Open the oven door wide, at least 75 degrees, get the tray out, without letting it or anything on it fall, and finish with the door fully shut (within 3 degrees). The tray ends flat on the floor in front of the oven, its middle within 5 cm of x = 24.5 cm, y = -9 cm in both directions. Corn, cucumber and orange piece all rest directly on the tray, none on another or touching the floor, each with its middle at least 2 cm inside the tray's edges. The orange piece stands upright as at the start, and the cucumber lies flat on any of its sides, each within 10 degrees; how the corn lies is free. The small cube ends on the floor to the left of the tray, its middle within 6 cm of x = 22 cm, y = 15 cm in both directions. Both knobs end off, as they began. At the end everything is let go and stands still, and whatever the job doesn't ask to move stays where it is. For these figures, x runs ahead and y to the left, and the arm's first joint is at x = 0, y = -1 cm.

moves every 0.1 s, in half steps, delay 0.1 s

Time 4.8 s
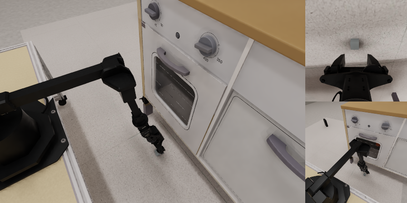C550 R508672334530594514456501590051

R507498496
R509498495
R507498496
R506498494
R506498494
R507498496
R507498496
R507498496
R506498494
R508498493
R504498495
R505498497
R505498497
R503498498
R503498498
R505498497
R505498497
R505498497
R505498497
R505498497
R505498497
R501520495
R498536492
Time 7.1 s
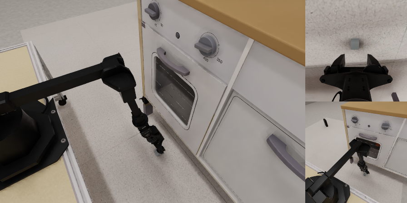C550 R509673334530594514456501590051

R497542490
R494538490
R498526492
R499520494
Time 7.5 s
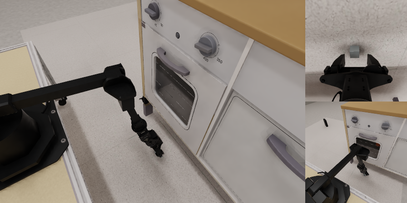C550 R507679333530594514456501590051

R501518493499502503500
R501518493
R501516493
R501516493
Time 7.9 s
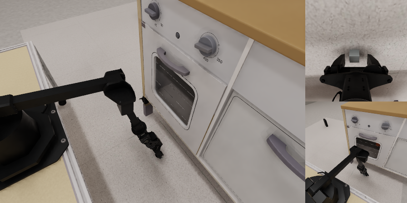C550 R507683333530594514455501589051

R501514493
R501506495
R502498496500500500500
R505496497501500497494
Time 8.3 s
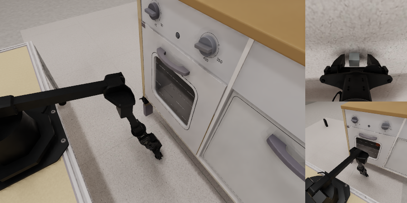C550 R507684333530594514455501589051

R505498497501502497494
R505498497500500500488
R505498497500500500488
R505498497500500500488
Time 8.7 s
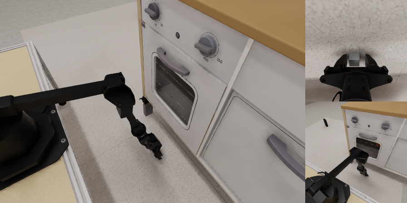C550 R507684333530594514455501589036

R507498496500502500488
R505498497500502500488
R505498497502502499488
R505498497501502497488
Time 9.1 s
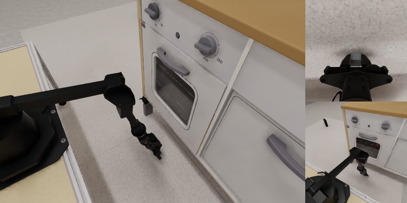C550 R507684333530594514455501589022

R505498497499502498489
R505498497500500500494
R505498497500500500494
R505498497500500500494
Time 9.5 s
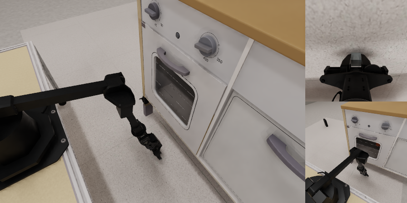C550 R507684333530594514455501589022

R505498497500502500504
R505498497
R505498497
R505498497
R505498497
R505498497
R505498497
R503498498
R503498498
R503498498
R503500498
hold
R486460508500494500500
R471422519500488500500
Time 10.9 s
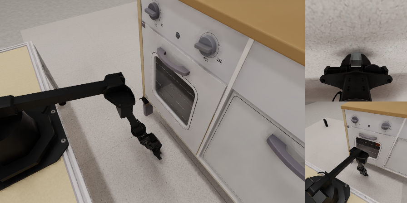C550 R505683332528595513456501590022

R457434534500482500500
R453460547500478500500
R436484546499476503500
R453492531499482503500
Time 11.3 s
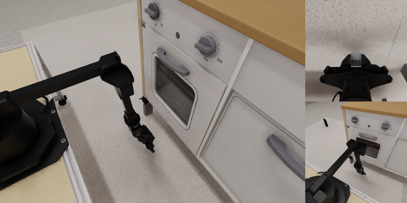C550 R495675337525596516446500584022

R458494531498482501500
R449492536500476500500
R434494542500472500500
R454496533500480500500
